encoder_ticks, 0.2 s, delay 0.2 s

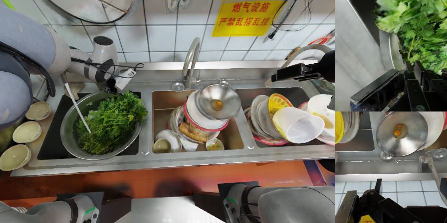R joints -1 -64 -8 -159 -4 127 -5, 353 -404 634, 51 2 -86, -1 100 1, 88. L joints -24 27 13 -116 9 143 -83, 597 268 286, 5 18 -98, -89 45 3, 12. Camera 74 -3 937, 50 -6 -87, -6 -100 3
2039,1321,1963,240,2006,3487,1995,88,1772,2353,2196,724,2155,3678,1099,12

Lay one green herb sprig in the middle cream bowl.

2039,1321,1963,240,2006,3487,1995,88,1766,2354,2201,724,2161,3679,1094,5
